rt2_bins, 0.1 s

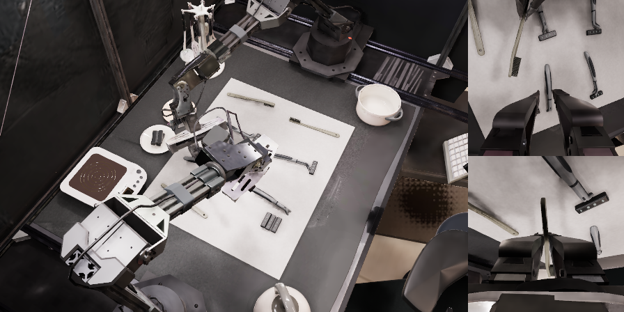R 92 101 62, -49 31 -82, -53 -85 0, 3. L -28 111 124, 11 -31 -94, -20 -94 29, 15. Camera -244 589 989, 27 -49 -83, -88 -48 0

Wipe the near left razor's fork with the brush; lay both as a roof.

0 130 127 127 125 131 120 255 120 123 121 136 135 128 163
